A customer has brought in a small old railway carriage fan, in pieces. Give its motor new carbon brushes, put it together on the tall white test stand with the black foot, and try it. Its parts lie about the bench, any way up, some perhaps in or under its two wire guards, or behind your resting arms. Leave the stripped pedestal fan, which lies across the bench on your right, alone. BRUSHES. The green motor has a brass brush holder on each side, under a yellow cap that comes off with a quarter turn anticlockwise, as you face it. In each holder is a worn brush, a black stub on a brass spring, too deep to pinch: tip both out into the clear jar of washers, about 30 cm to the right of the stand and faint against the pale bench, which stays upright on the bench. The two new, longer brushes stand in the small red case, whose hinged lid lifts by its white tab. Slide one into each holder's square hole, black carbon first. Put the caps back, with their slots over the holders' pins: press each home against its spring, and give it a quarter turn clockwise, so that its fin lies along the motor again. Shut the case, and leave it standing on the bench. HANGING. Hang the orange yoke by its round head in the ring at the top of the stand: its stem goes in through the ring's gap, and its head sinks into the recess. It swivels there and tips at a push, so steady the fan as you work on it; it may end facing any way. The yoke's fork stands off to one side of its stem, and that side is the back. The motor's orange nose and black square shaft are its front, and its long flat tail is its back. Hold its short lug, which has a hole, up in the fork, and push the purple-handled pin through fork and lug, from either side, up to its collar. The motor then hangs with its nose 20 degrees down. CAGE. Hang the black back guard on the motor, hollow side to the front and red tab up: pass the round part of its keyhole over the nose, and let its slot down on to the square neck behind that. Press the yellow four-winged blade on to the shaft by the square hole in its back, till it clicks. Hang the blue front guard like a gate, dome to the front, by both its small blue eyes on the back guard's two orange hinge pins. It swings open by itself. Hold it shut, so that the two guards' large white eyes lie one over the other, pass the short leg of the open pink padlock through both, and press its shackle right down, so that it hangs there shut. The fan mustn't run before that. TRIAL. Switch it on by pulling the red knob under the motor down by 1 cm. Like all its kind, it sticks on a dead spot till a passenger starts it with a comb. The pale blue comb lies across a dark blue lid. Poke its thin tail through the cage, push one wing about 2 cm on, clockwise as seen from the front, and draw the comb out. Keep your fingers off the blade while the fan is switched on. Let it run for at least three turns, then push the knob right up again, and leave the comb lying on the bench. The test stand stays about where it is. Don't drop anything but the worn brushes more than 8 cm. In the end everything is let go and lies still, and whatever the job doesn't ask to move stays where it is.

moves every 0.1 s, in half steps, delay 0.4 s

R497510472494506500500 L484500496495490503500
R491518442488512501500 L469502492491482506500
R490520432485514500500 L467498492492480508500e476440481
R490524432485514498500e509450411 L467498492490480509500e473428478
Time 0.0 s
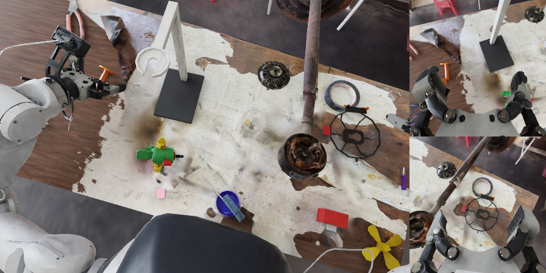C574 R634639307490558581599499513121e615646193 L436637336542559569585502447120e367645246

R490526430485512498500e505428401 L461502492490478511500
R496528431483514498500 L463504491490478509500
R492528432484514500500 L464504491489480507500e490442484
R493528427481514499500 L464502489489480507500e490438484
R501534425478516495500e468420442 L463502491490478509500
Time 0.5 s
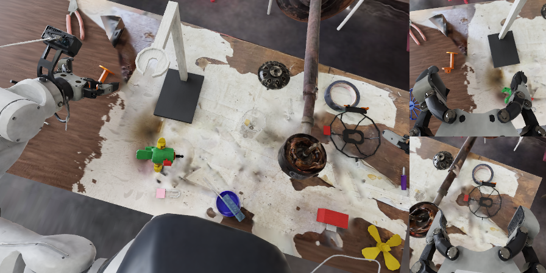C574 R631643293498565576600502502121e617639178 L429637334527566570592503461120e364635243

R492526432483514498500e471456452 L464504491488478509500
R488518433485514500500 L463504491488478509500
R491516434487514499500 L463504491490480509500
R492518438487512499500 L467502492489482507500
R493516444490512501500 L469502494491482506500e505444486
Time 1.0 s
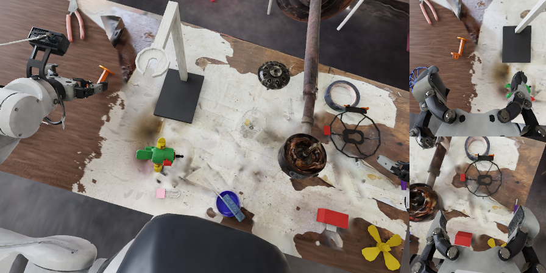C574 R629650275506576565599501489121e611614157 L420637331509574567598506479120e362622240

R493514452490510501500 L474502495493484506500e506442484
R494510462492508500500 L476498494495486505500
R494508470494506500500 L481496497497490505500
R496504485 L481500497495490503500
R498502494 L480504495493488504500e513450486
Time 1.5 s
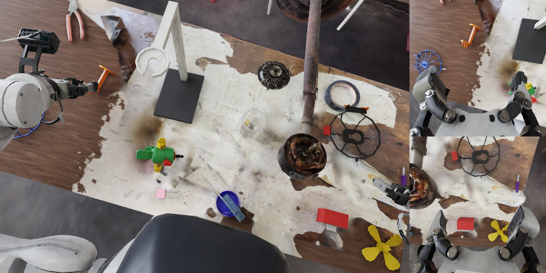C574 R627655260513583555597500477121e604606148 L412638328494580560599511495120e363610239

L482502496495490503500e516444481
L479498497497490505500
L481498497497490503500
L484498496497492503500
L486502495495492503500e520454489
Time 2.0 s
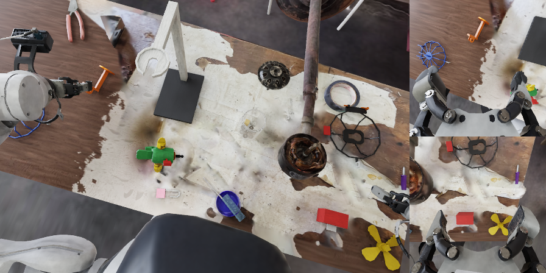C574 R627656255515584551596498474121e601603145 L408638327486582555599514504120e365600236

L491502498497494503500e521452484
L488498501
L496502499
hold
hold
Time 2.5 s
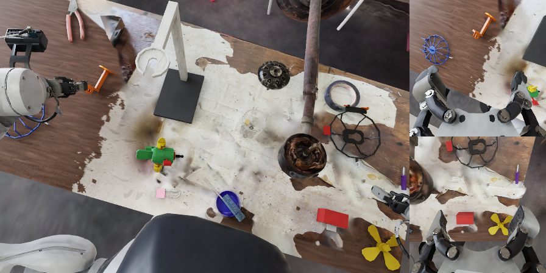C574 R627656255515584551596499474121e601603145 L404638326480583551598517510120e368592234

hold
R491498496491496506500 L498524517498508499500
R483496492485494512500 L497548534494514500500
R482492496483494515500 L494566539489516499500e503510528
R490494501490496509500 L495540522494510500500
R490494501489494507500 L492540523494508500475
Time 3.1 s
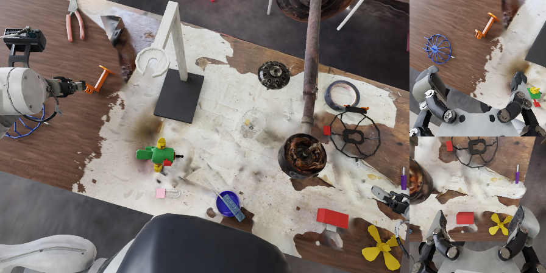C574 R626656254514585550597499474121e602603145 L404638327480583551598518510120e369590234

R482492496482492511500 L495550535494514500475
R481490499480492511500e504466538 L492566539489516499485
R490494501489496507500e490454523 L495540522494508500500
R495496495486498504494 L494540522494508500477
R486494493482494509494 L497552534493516498477
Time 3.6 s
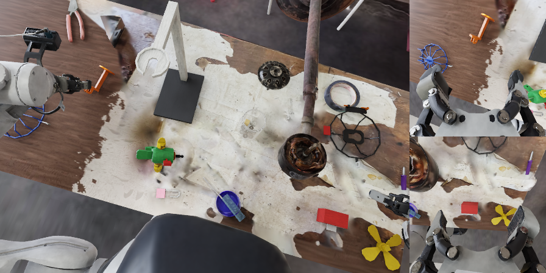C574 R622655252503592538598506479121e605603151 L403650335487586549598518496105e369592239

R480490495478492512500e491452544 L491566537489516499486
R489494499488496507500e479446530 L494540522494508502500
R495494495486498504489 L494538522494508502477
R486492493481494507489 L497550534494514500477
R480488495477492508494e479450553 L490564540492516500487
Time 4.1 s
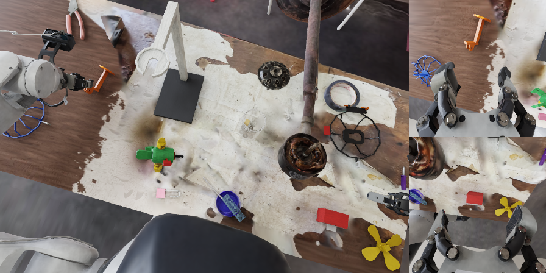C574 R617653251492597524598512483116e605596159 L402662344494589545597516482075e371594246

R489494499486496504500e471448539 L491542521494508500500
R496508493493506504490 L492540523494508502481
R488520487495512512490 L497550534494516500481
R483522484493514514494e485482504 L491564537490516501489
R489514490496508509500e476470511 L491542521494508502500
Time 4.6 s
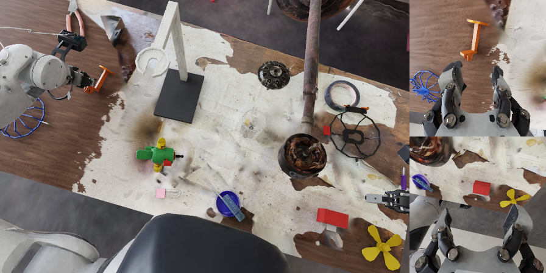C574 R612650249485598509598517486105e601585167 L401674352499591541594514470051e376595255

R499518488500512506489 L492540523494508502500
R496528485505518511489 L495552535494514500500
R491532482507520512494 L490564540492516500500
R493518489504512507500e487490489 L492542523494510502500
R493524488505516511490e486490487 L494516508
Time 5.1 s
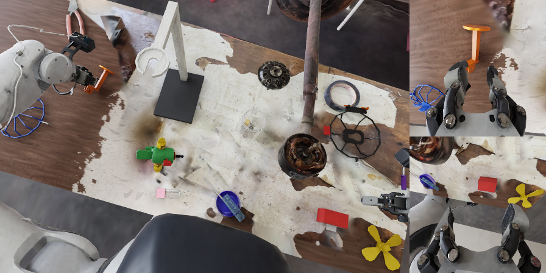C574 R610654246477597507594524477093e597580169 L400685359504593536591512459033e383598264

R494538479509526516490
R491548473510530520484
R489544476511532520489
R489544476511532520483
R489544476512530522488
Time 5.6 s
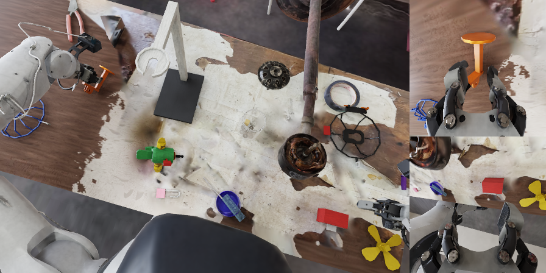C574 R608661243469594516586535463079e595580163 L399693365507595532587510451033e389602272

R489544476512530522484
R489544476511532520489
R489544476511532520484
R491544473511530520489
R493540475509532518484
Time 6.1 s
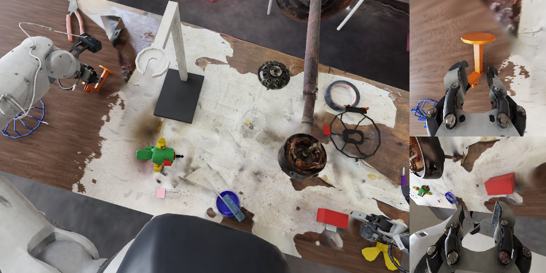C574 R605672237460584536565554446053e594585152 L400693365507595532587510451033e389602272

R496536476509534518489
R496532478509532518486
R496532476507534517491
R496530478507534517495
R494530479507534517500
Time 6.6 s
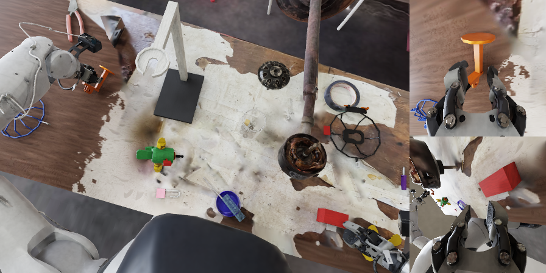C574 R603683231460572556537569438029e591588145 L400693365507595532587510451033e389602272

R497528480506532515500
R495522481505526511500
R496518485505522509500
R498510492502512506500
R498508494501508504500
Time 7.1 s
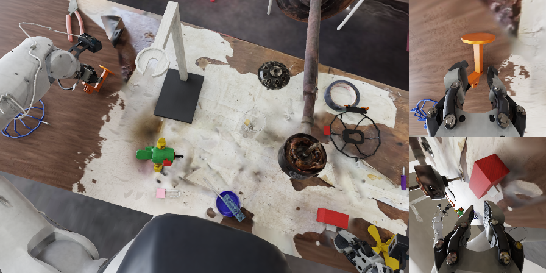C574 R603690226469562572506577436018e589589142 L400693365507595532587510451033e389602272

R498508494502512506500
R496512493502514506500
R498512492502512506500
R498510492502512506500
R498508494501510504500e495508489
